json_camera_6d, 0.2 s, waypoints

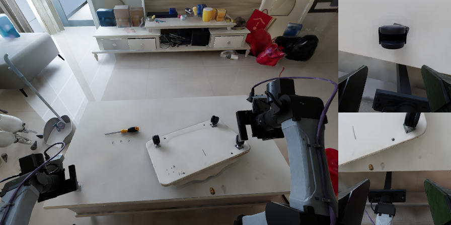R 310 94 594, 0 29 96, 100 -5 1, 87. L -437 332 673, -11 36 93, 95 -25 20, 87. Camera 800, -1 -68 -73
{"right": {"position": [0.310, 0.094, 0.594], "rotation": [-0.047, -0.957, 0.285, 0.999, -0.046, 0.011], "gripper": 0.087}, "left": {"position": [-0.437, 0.332, 0.673], "rotation": [-0.301, -0.902, 0.311, 0.948, -0.246, 0.203], "gripper": 0.087}}

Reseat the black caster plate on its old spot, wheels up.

{"right": {"position": [0.310, 0.094, 0.594], "rotation": [-0.046, -0.957, 0.285, 0.999, -0.045, 0.011], "gripper": 0.087}, "left": {"position": [-0.441, 0.319, 0.674], "rotation": [-0.259, -0.929, 0.265, 0.960, -0.217, 0.179], "gripper": 0.087}}
